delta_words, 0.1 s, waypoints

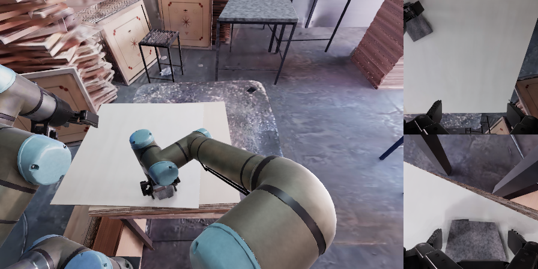R -170 807 362, 9 99 -15, -93 3 -37, 88. L -389 476 447, -1 88 47, -100 -2 1, 88. Camera 895, -2 77 64, 100 2 0

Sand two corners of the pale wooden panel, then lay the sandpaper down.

R down 3 tipaway 0
